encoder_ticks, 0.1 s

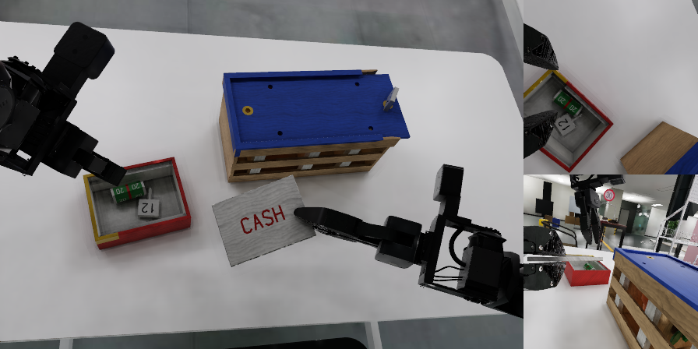R joints -7 -48 39 -114 -109 21 0, 376 15 128, 43 87 -25, 11 -33 -94, 6. L joints -86 67 -91 -99 85 62 -5, 477 312 103, 24 -24 -94, -57 -82 6, 52. Camera 151 209 735, 43 -20 -88, -10 -98 17
1973,1502,2496,745,804,2282,2043,6,1069,2811,1013,927,3011,2755,1996,52

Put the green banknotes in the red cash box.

1936,1587,2534,774,837,2276,2007,0,1045,2850,962,895,2754,2665,1730,52
